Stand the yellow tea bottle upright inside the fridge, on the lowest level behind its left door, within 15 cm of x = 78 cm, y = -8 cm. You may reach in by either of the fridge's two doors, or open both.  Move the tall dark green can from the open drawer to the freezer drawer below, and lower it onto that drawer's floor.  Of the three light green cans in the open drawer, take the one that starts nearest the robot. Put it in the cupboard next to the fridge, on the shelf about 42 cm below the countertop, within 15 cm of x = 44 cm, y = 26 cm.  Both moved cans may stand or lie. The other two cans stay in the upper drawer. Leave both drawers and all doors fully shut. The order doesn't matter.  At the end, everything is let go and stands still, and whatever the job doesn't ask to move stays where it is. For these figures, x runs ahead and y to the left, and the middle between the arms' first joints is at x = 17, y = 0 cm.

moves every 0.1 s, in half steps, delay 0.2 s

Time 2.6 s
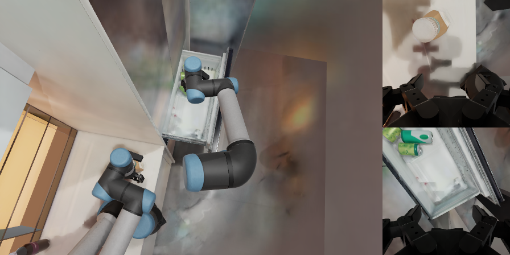C573 R504776382500600496570497429085 L429774266486597478593506464085

R521622584496566497500 L579624474492546525500
R521622586496566497500 L568628482497550532500
R521620586496564497500 L552632490512548551500
R521620586496564499500 L542632491526544565500
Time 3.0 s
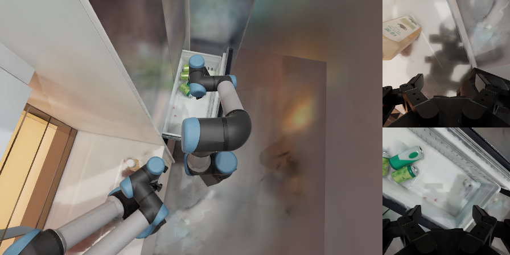C573 R508798398499600494535495407085 L445795260467592478579514441085

R523620587498564500500 L523612494549520575500
R523620587498564500500 L509592495561498575500
R521620586500564498500 L492572497577480565500
R521620586500564498500 L485568496580474557500
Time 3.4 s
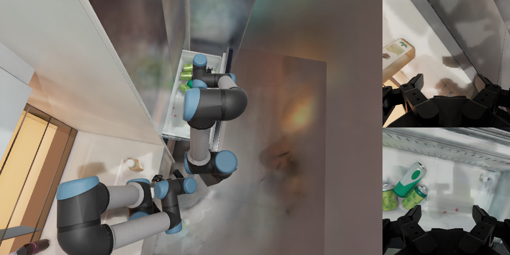C573 R512819415497600494495493400085 L453817259431572504552553433085

R521620586502564500500 L476556496582476547500
R523620587502564500500 L474550496580480543500
R520612580502560502500 L482528497550490526500
R519604574502554500500 L492510499522496512500
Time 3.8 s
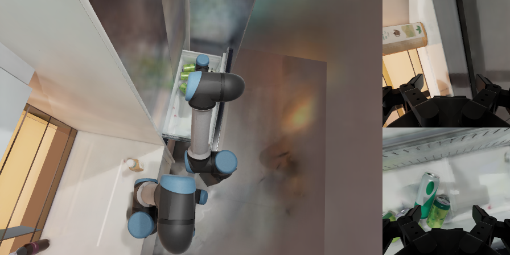C573 R516840431495600497456495410085 L451829259409537520533592478085

R509564542500532502500
R504530515500514500500
R501504494
R501502496
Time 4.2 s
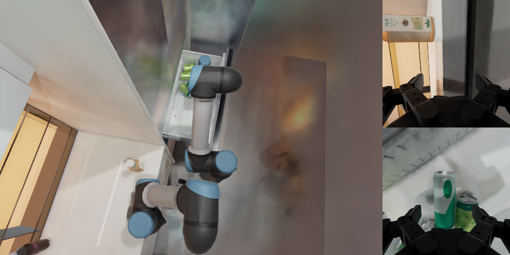C573 R519856443494600500432496427085 L450831258406526522525597494085

R501502496
R499502496
R499502496
R499502496
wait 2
R503538507493498491500 L484502501500496500500
R504574515488498484500 L467502505500492500500
R505592509490500484500 L454506507500492500500
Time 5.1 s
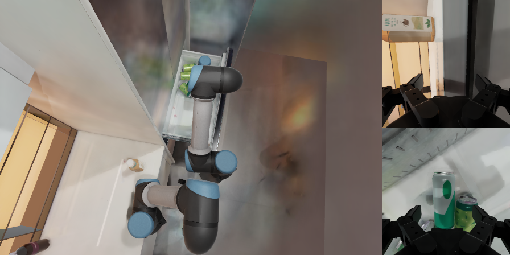C573 R519856443495600499432496427085 L449831258406526522525597494085

R501582496493500493500 L456506509
R501572492 L460508508
R499568496 L465506506
R501566496 L473504504
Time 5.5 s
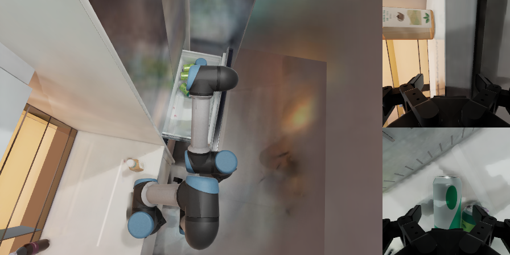C573 R519871444502600494432497427085 L442832260405526518526597495085

R501564496 L481504503
R501542496500500500460 L491506503
R502520498500500500460 L493508503
R502504500500500500460 L496508501
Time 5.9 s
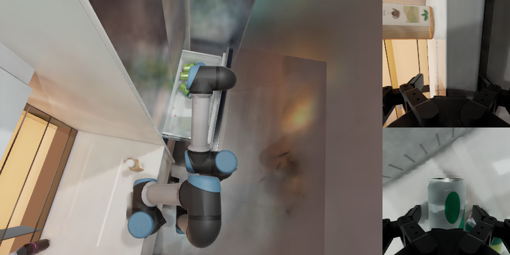C573 R519882443502600493432496427085 L438833260405526518526597495085

R502502500500500500460 L498508502
R500496500500500500460 L500508500
R502498502500500500460 L500508500
R502498500500500500460 L504506499
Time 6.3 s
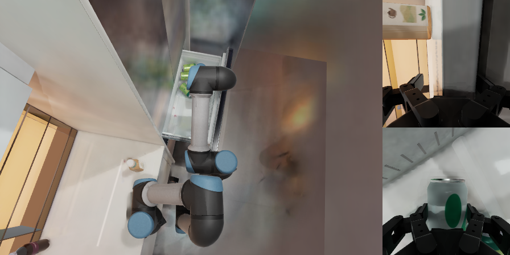C573 R519883443502600493432496427060 L437834260405526518525597495085

R502498502 L508504499
L514504498
L521504497
L529504495
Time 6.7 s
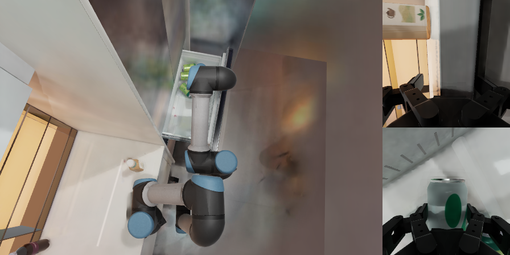C573 R519883442502600493432496427060 L437835260405525518525597495085

L535502495
L541504496500504498500
L545504497
L549504498500508498500
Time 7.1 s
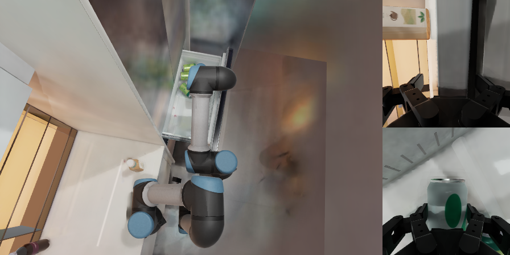C573 R519883442502600493432496427060 L442835260405525518525597495085

L551502500500508500500
L550502502500512500500
L548504504500510498500
L548504506498510498500
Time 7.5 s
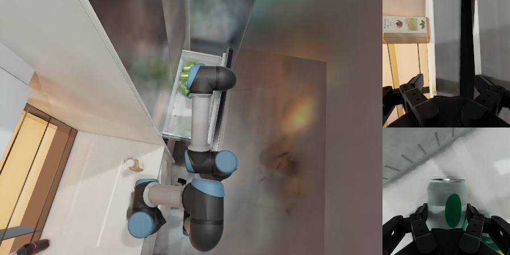C573 R520883443502600493432496427060 L450835260406525523524597494085

L549504508498510498500
L545502509500510498500
L539502508500508498500
L527502506
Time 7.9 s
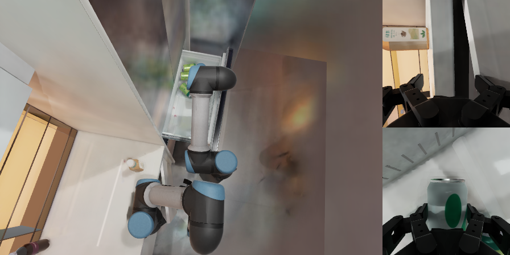C573 R520883443502600493432496427060 L457835261407525528524597492085

L520502503500504500500
L512502502
L508502501
L504504501
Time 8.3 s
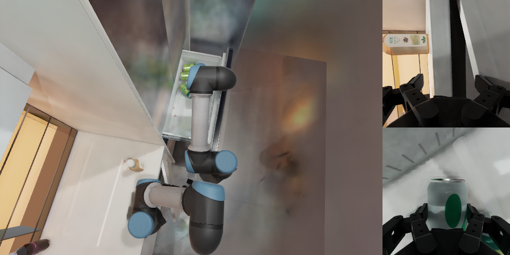C573 R520883443502600493432496427060 L461835262408525531524597492085

L504502499
L504502499
L504502499
L502504500
L502504500
L502502500
hold
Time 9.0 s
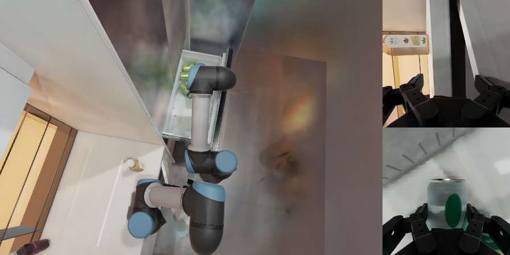C573 R520882443502600493432496427060 L462835262408525532524597492085

hold
R500498498500502500490 L502490498518494487500
R500494498500504500490 L502480498536488477500
R502490490500514500490 L500482500561478463500
R503488484500522500490 L498494502572472457500
R506490477500536500490 L496504501581466452500
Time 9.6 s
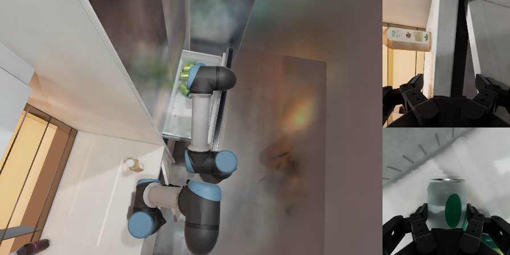C573 R520882443502600494431497428060 L462833262410529531533594507085

R508494477500544500490 L498506502578466454500
R510500477500550500490 L498508502578464454500
R509502479500552500490 L498508502576464453500
R508506485500548502490 L497512504577460451500
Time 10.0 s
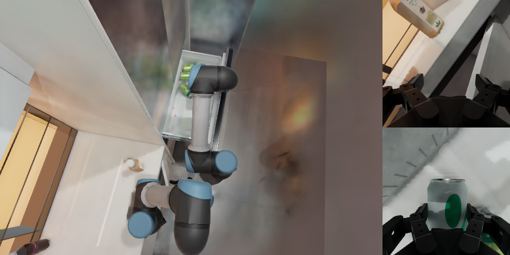C573 R521880440501600494416497445060 L462833262413540530550566556085

R508508489500546502490 L497514504576460453500
R505512493498532500490 L495520503576456453500
R504514490498524500490 L493524503574456455500
R501516492498510500490 L493540503547470469500
